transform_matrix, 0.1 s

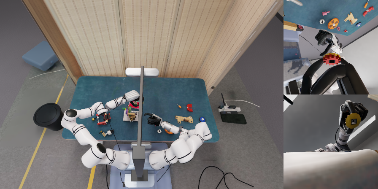R 315 -59 240, 7 62 78, 75 48 -45, 58, tips -28 86 132, -42 133 149, -35 73 84, -48 74 69, -61 80 56. L 403 -6 311, -46 -69 -56, 62 -70 35, 37, tips 28 90 117, 53 125 138, 44 73 82, 57 75 69, 70 80 55. Camera -156 -2 1303, 54 -1 -84, -1 -100 1
right matrix: 0.652 0.755 0.074 0.315 -0.625 0.480 0.615 -0.059 0.429 -0.447 0.785 0.240; gripper: 0.058; thumb: -0.028 0.086 0.132; index: -0.042 0.133 0.149; middle: -0.035 0.073 0.084; ring: -0.048 0.074 0.069; little: -0.061 0.080 0.056
left matrix: 0.634 0.623 -0.458 0.403 0.189 -0.699 -0.689 -0.006 -0.750 0.351 -0.561 0.311; gripper: 0.037; thumb: 0.028 0.090 0.117; index: 0.053 0.125 0.138; middle: 0.044 0.073 0.082; ring: 0.057 0.075 0.069; little: 0.070 0.080 0.055

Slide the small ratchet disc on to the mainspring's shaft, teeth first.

right matrix: 0.685 0.720 0.111 0.313 -0.653 0.539 0.532 -0.045 0.323 -0.437 0.840 0.242; gripper: 0.055; thumb: -0.029 0.086 0.132
left matrix: 0.744 0.493 -0.451 0.368 0.107 -0.754 -0.648 0.007 -0.660 0.433 -0.614 0.319; gripper: 0.000; thumb: 0.028 0.090 0.118
